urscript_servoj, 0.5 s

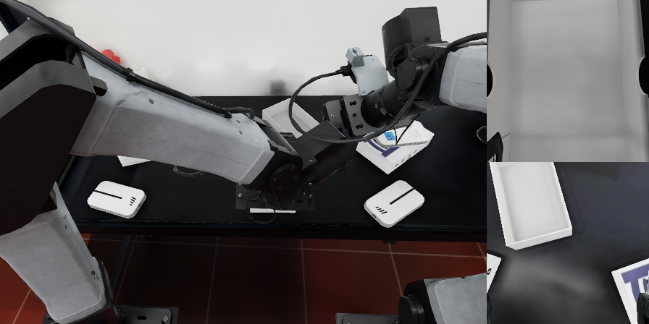R joints 5 77 52 -30 -9 -10, 339 -171 122, 54 22 -82, 33 -94 -4, 98. L joints -60 99 56 -30 -27 -56, 240 -30 36, 52 1 -86, 0 -100 -1, 86. Camera -94 -8 519, 65 6 -76, 4 -100 -4
servoj([0.0910, 1.3482, 0.8997, -0.5280, -0.1638, -0.1785]) # right
rq_move(2) # right
servoj([-1.0425, 1.7351, 0.9803, -0.5291, -0.4697, -0.9696]) # left
rq_move(32) # left

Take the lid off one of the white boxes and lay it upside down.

servoj([0.1848, 1.5661, 0.9570, -0.2422, -0.2688, -0.2585]) # right
rq_move(0) # right
servoj([-1.0444, 1.7556, 0.9654, -0.4938, -0.4700, -0.9704]) # left
rq_move(48) # left
